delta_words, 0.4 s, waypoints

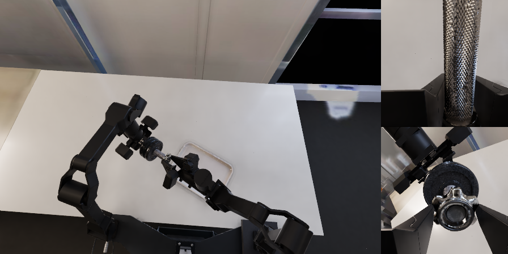R -77 735 204, -80 17 58, 55 61 57, 42. L -187 771 282, 11 99 -7, 58 -1 81, 18. Camera 914, 1 90 43, 100 -1 0

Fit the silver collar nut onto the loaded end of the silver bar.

R away 2 tipnear 40 cw 7 tipleft 28 close 42 L right 2 up 9 away 1 tipaway 1 tipright 1 close 18
